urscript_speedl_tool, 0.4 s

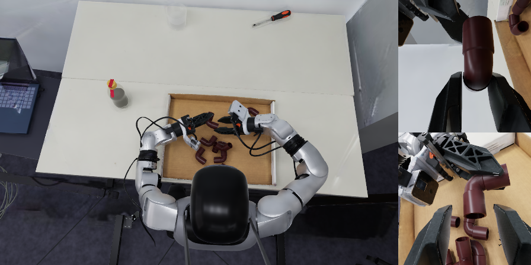R 82 878 318, -86 49 14, 33 33 89, 37. L 49 887 354, 92 0 39, -3 100 8, 21. Camera 1003, 2 95 32, 100 -2 0

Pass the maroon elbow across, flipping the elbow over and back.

speedl(in_tool([0.019, -0.024, -0.045, -0.50, -0.48, -0.55]), a=5) # right
rq_move(136) # right
speedl(in_tool([-0.001, 0.002, 0.000, 0.00, 0.00, 0.00]), a=5) # left
rq_move(222) # left
